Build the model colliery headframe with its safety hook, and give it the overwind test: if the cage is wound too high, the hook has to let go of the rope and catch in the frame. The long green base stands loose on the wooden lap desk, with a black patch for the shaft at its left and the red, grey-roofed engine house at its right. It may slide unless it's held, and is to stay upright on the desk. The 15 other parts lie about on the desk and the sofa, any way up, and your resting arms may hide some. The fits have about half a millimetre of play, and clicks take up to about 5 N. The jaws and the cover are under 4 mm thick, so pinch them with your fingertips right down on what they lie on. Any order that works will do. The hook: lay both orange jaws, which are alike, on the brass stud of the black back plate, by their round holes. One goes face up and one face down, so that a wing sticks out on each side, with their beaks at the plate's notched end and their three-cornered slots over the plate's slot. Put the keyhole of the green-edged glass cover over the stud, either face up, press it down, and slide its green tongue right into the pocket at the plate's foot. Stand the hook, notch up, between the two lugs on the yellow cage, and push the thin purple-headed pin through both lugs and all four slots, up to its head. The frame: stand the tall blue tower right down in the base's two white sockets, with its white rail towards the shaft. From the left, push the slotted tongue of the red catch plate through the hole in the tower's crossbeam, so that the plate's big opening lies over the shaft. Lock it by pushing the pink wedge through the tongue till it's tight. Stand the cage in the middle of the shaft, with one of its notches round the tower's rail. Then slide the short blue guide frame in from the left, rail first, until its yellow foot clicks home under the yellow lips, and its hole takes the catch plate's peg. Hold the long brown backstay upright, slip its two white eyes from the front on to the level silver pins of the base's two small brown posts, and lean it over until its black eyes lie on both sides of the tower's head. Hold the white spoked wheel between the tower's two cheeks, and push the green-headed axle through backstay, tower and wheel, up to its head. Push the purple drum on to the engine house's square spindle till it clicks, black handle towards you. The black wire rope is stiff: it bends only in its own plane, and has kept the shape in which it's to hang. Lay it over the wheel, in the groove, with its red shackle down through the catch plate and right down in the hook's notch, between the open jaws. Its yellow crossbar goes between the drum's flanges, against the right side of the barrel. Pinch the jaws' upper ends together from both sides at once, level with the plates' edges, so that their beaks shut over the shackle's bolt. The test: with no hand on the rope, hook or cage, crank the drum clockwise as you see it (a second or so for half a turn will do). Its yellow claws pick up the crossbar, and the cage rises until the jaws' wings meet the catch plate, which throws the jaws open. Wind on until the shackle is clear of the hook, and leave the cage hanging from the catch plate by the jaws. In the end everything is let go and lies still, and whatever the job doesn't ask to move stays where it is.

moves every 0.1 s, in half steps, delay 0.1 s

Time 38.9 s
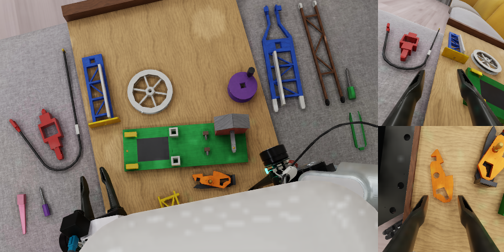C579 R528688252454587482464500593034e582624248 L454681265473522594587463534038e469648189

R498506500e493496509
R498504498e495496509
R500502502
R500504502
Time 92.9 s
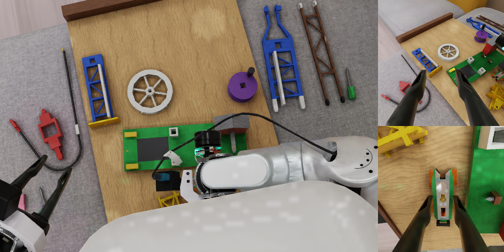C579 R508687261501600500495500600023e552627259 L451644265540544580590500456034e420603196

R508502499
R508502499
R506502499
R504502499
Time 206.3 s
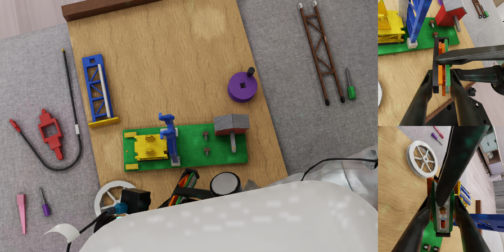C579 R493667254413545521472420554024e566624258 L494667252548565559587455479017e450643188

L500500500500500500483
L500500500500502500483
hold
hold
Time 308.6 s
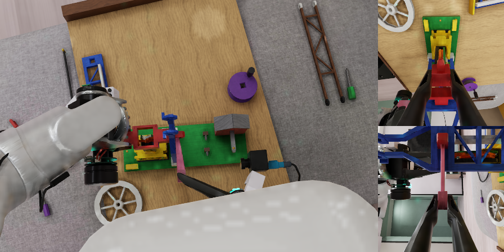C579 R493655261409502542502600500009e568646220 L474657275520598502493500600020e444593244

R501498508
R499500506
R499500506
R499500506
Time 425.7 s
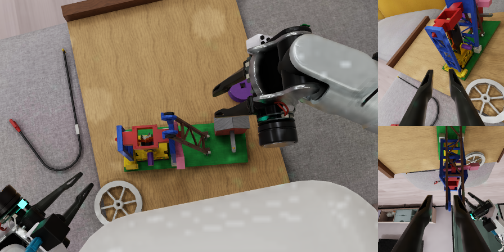C579 R506633284443582495508500400024e568603265 L459656260555539574562541432018e422614196

L515520484512528530500e501504504
L515522484513528532500e501504504
L515524484515530533500e501506504
L513524484515530533500e501506504
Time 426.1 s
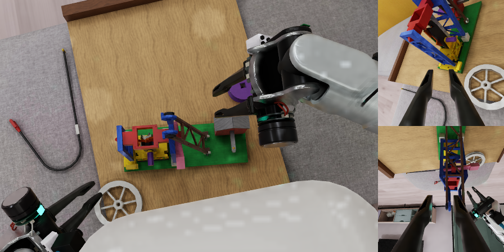C579 R506633284443582495508500400024e568603265 L462660256560546566535559427018e422615197

L509524483515530535500e501504504
L507526483515530535500e501504504
L507528483517532535500e501506504
L504528484517532535500e501506504
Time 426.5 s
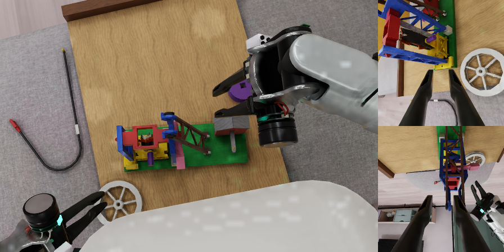C579 R506633284443582495508500400024e568603265 L464666253561554558501572431018e422616198

L502528486517532535500e501506504
L498528488517532537500e501506504
L496526487517532537500e501504506
L496526489519532535500e501504506
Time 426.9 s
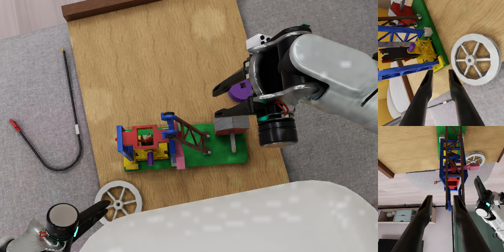C579 R506633284443582495508500400024e568603265 L464671250558563551466576445018e423617199

L495524493519532535500e501506506
L493522495519532535500e501506506
L490522497519532533500e501504506
L490522499519532533500e501506506
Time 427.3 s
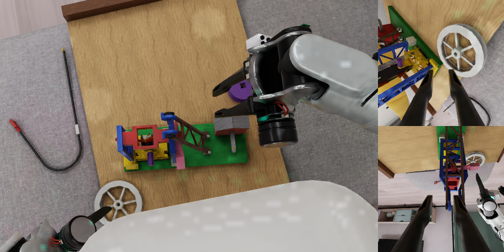C579 R506633284443582495508500400024e568603265 L462677248552571547436569468018e423618200

L490518500519532533500e501504506
L490516500520530531500e501504506
L490516502520528529500e501504504
L489514504518528529500e501504504
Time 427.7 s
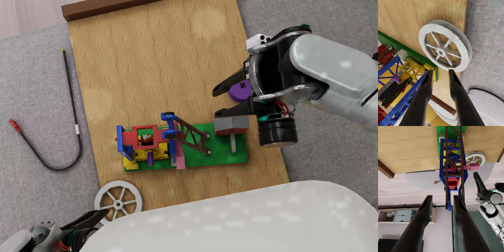C579 R506633284443582495508500400024e568603265 L460680248545576547416554494018e423619201

L489512506518528529500e501504506
L491510507518526527500e501502506
L491508507518524525500e501502504
L493506509517524525500e501502504
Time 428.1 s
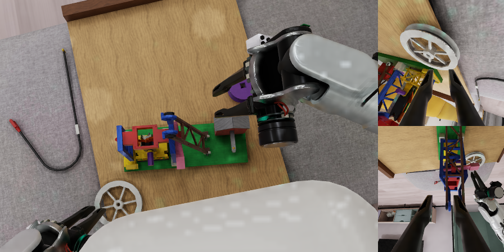C579 R506633284443582495508500400024e568603265 L458683249539578549408535518018e424619203

L493506509515522522500e501502504
L495504507515520520500e501502504
L495502507515520518500e501502504
L497502508514518516500e501502504
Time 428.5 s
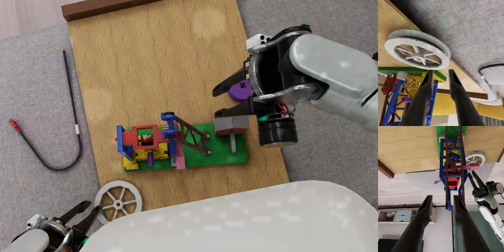C579 R506633284443582495508500400024e568603265 L456684251534578552408516536018e424620203

L497502508510516514500e501502504
L497502506508512511500e502502502
L499500504508510511500e502502502
L499500504507508509500e500502502
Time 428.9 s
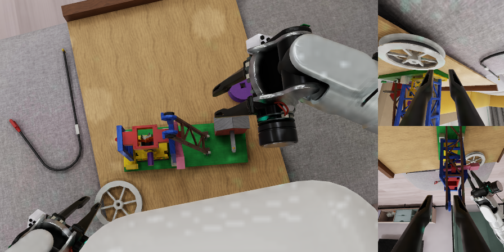C579 R506633284443582495508500400024e568603265 L455684252532577555412504546018e424620204

L499500504505508505500e500502502
L500502502502504502500e500500500
Le500500500
hold
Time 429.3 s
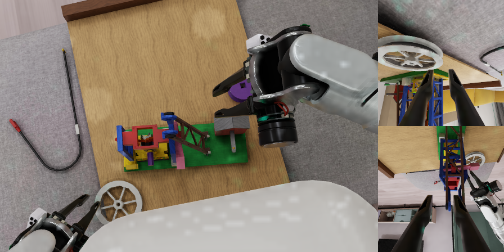C579 R506633284443582495508500400024e568603265 L455684253532576556413500550018e424620204

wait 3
R500500500498500502500e500500500
R496498497495502505500e500502500
R493498495491504509500e500504500
R489496490484506514500e502508498
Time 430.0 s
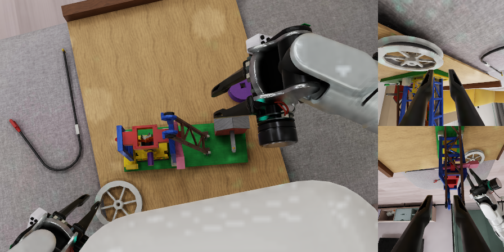C579 R505633283441581493508497400024e568604265 L455684253532577556413500550018e424620204

R485492490477508519500e502510498
R483488489472508522500e502510498
R479482489470510526500e502512498
R477476491465512531500e503514496
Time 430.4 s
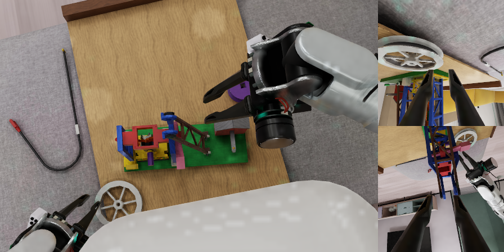C579 R502630281430569484504481402024e568606264 L455684253532577556413500550018e424620204

R479472495460516535500e505516497
R480468501458518538500e505518495
R482462509456522540500e505518495
R487458518453526542500e505518493
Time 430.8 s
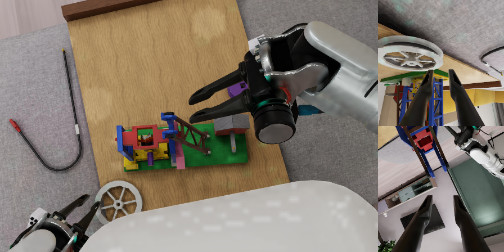C579 R497623280412541476502454411024e569609264 L455684253532577556413500550018e424620204

R493454531451530543500e505520493
R502454543449532545500e505522491
R510456554446536547500e505522491
R522462566444538548500e505522491
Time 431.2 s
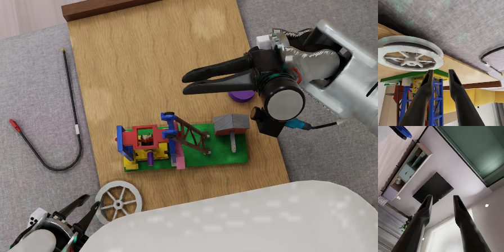C579 R496613287401502489506426433024e570613262 L455684253532577556413500550018e424620204

R535470578442542548500e506522489
R547480588440544548500e508522489
R561494592439546545500e508522487
R573508596439548543500e508522487
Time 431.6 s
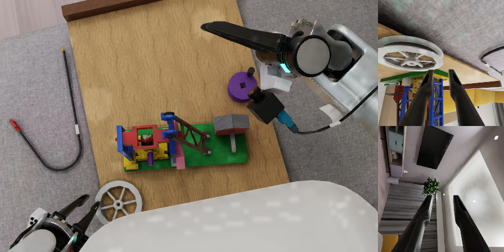C579 R504607304408469526521408466024e571617260 L455684253532577556413500550018e424620204

R585526594437550543500e508522485
R594544589437552543500e508522485
R603562580435552541500e509520483
R609576569435550541500e509520483
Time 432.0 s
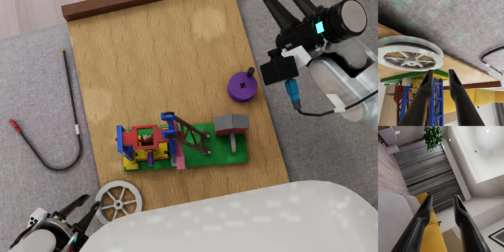C579 R522612323438466571545411497024e572622257 L455684253532577556413500550018e424620204

R611590555436550539500e509518483
R609602539436548537500e509518483
R608610522436546537500e509518481
R604616506438546537500e509516481
